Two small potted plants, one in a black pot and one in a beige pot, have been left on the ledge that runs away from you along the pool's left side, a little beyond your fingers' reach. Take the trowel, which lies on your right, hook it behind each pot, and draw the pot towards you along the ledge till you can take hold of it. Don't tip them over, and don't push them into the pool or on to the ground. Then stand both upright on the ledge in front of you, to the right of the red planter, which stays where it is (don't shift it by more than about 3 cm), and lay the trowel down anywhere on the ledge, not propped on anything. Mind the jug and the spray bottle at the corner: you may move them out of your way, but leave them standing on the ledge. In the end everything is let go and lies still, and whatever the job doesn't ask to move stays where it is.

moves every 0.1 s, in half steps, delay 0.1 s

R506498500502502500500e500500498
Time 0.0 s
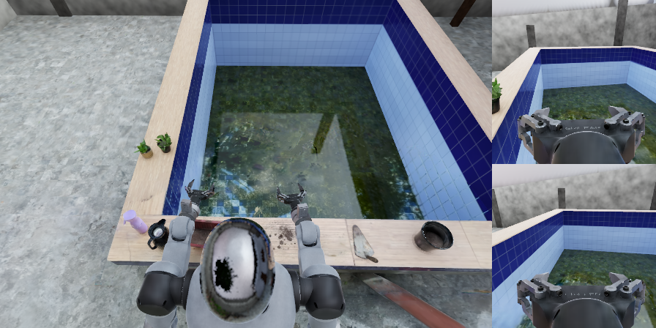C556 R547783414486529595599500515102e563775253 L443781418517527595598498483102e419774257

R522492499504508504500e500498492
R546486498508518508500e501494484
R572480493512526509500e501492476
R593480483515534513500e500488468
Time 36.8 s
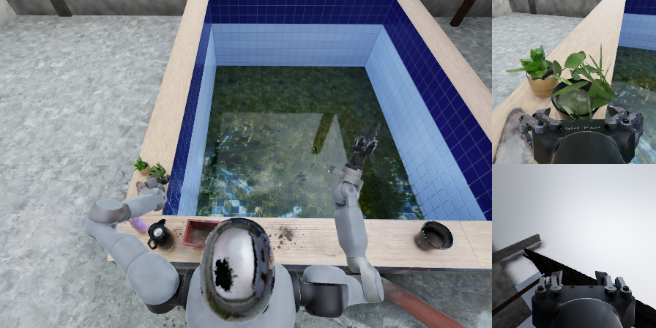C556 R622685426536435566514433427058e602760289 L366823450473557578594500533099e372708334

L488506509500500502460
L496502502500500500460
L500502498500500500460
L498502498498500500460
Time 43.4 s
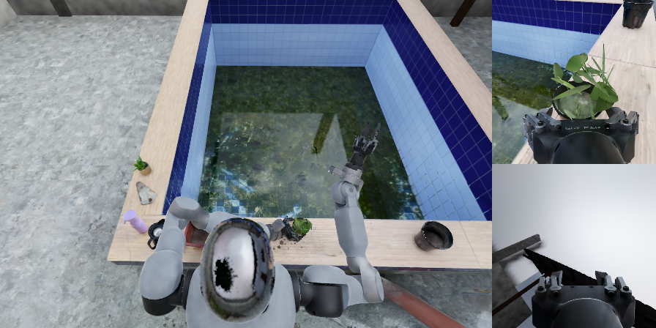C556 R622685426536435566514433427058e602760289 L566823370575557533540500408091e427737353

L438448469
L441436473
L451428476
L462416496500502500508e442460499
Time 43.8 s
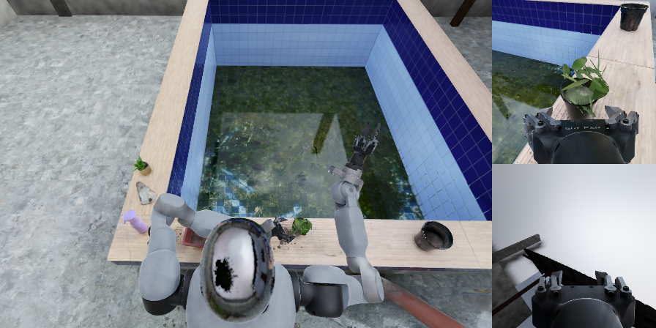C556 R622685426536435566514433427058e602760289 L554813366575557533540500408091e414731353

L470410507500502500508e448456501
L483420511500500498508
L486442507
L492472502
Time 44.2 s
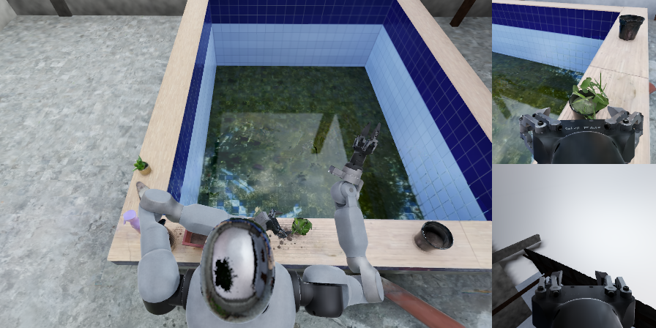C556 R622685426536435566514433427058e602760289 L547798368575557533540500408099e405723354

L500490502
L500500496
hold
L489508515498496500500e496498498
L457532560496484504500e484496493
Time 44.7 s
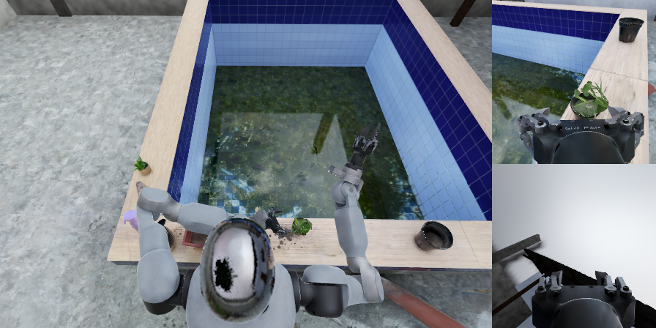C556 R622685426536435566514433427058e602760289 L547795369575557533540500408100e403721353

L406562627492466508500e467492488
L351584681489450513500e453488480
L288594720489436513500e441484473
L359554641494458508500e463488482
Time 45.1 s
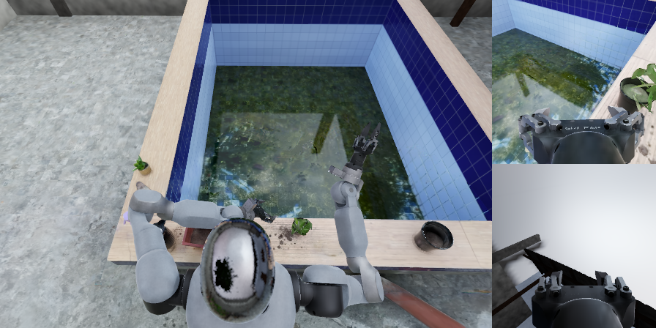C556 R622685426536435566514433427058e602760289 L524809396561564547564496423100e396720350

L319552645494454508500e459488478
L225560683492430506500e442482467
L271542647498446508500e455484472
L256526622500446506500e459484472
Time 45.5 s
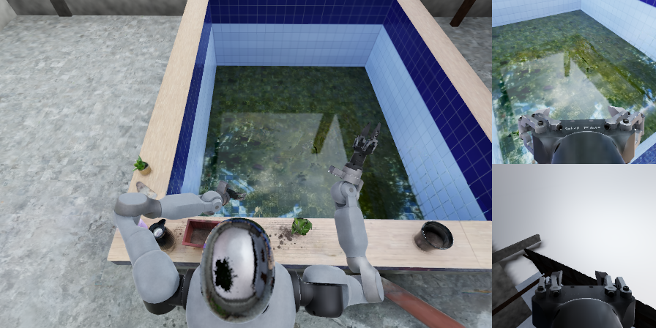C556 R622685426536435566514433427058e602760289 L479821428534570563589497454100e386717344

L168520630502426502500e448480460
L224510599504444508500e458484468
L235492565506448506500e464484468
L180476553510434502500e458482462
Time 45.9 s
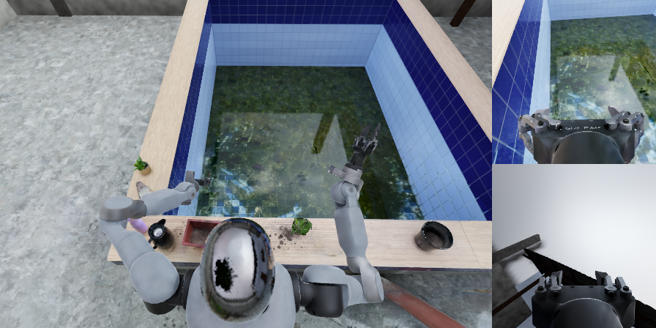C556 R622685426536435566514433427058e602760289 L426825449506570571600499493100e377713338

L234476539508452508500e464484468
L274468513508460506500e473488473
L270460501512454501500e475488471
L237448489512452507500e470486465
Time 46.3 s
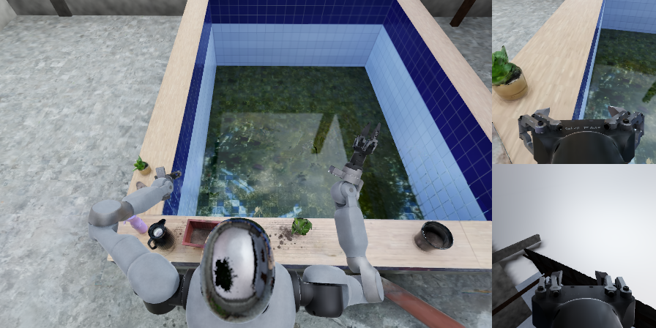C556 R622685426536435566514433427058e602760289 L374820454478565572596500529100e371711332

L343466486508472506500e483490481
L450486498504490502500e496496496
L496496502
L502498502
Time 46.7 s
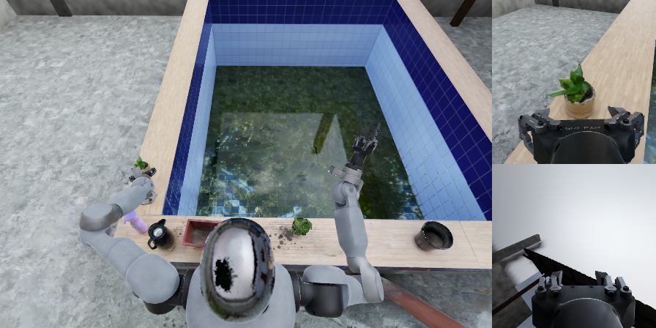C556 R622685426536435566514433427058e602760289 L345814452463561570589501546100e368709328

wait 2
L497508512502500500500
L493518522504498502500
L484532535506496504496
L474540545510496506500
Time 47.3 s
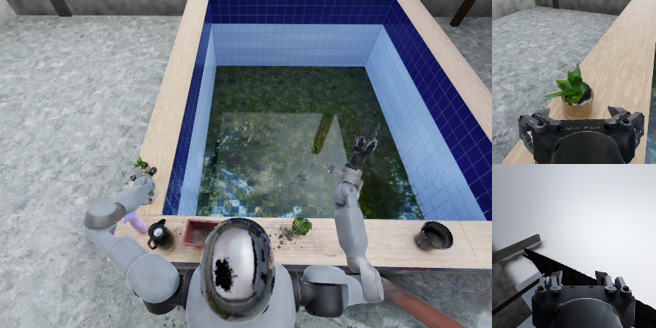C556 R622685426536435566514433427058e602760289 L345817456463560571589500546100e371713331

L466538546510494506492
L460538540506494506494
L461522532504496504493
L465512520502496504495
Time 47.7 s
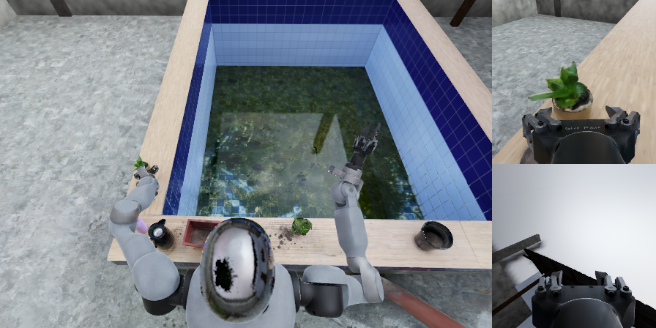C556 R622685426536435566514433427058e602760289 L343825465461555574588499547092e383724339

L472500507500496504460
L488498501500498502460
L494498498500500500460
L496500500500500500460
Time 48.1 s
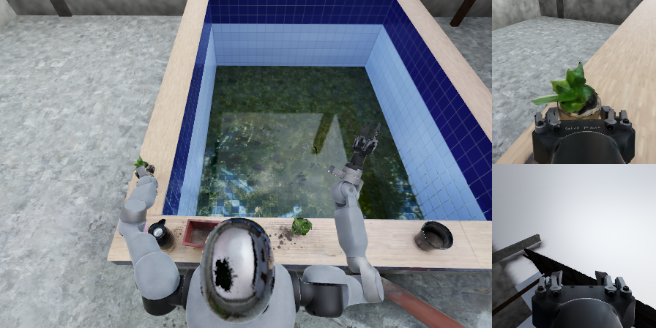C556 R622685426536435566514433427058e602760289 L339826467459554573587501549067e389728341

L496500500500500500460
L498498500500500500460
L502486500
L502474500
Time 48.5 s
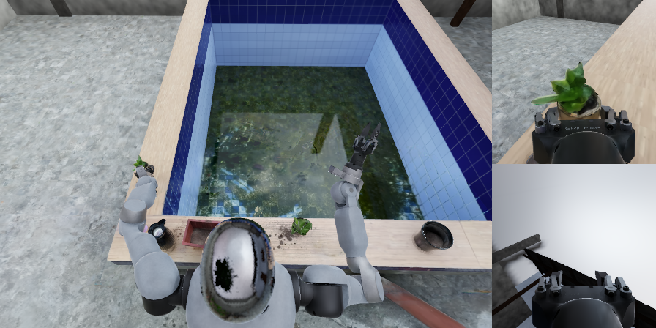C556 R622685426536435566514433427058e602760289 L339826467459555573587501549067e387727341

L517452489
L537440478
L565438469
L584442464
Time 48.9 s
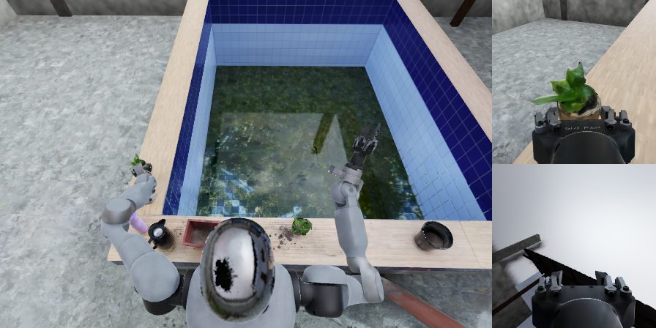C556 R622685426536435566514433427058e602760289 L340815463457554572586502551067e377717336

L575454468
L557466477
L532482490
L510492500
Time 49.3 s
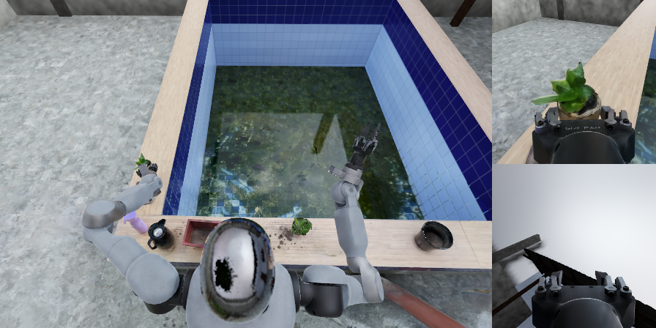C556 R622685426536435566514433427058e602760289 L352807457459555573587501549067e369708330

L500498500
L496498500
L498498502
hold
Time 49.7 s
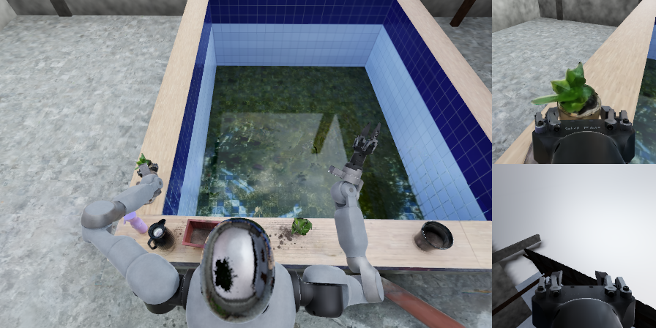C556 R622685426536435566514433427058e602760289 L352807456459555573587501549067e369708331

L532504504500504500490e506502508
L621522514496516500490e521508525
L747542518492536500490e546516550
L862552501488552499490e569522571
L742534488492534498490e546514544
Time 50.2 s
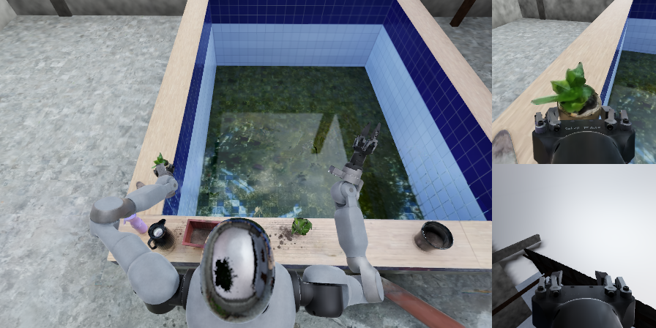C556 R622685426536435566514433427058e602760289 L385811459470556577594504534067e375710337

L772520461494542498490e556514547
L856512411496556504490e587518564
L807510423494548494490e573516551
L787492384496548494490e574512542
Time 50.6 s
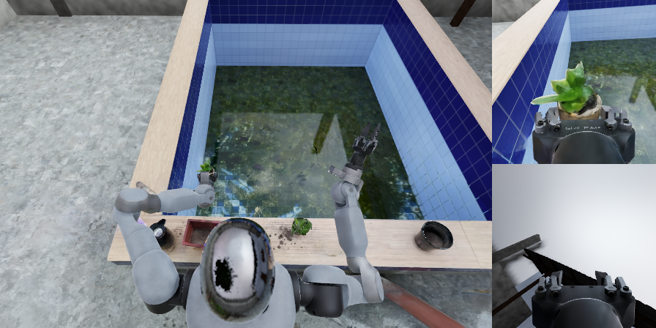C556 R622685426536435566514433427058e602760289 L449815449497559580600505500067e390713349

L810470331502556502490e601514551
L773478353498550494490e584512540
L713466340500542494490e575508528
L709448308506546496490e594508530
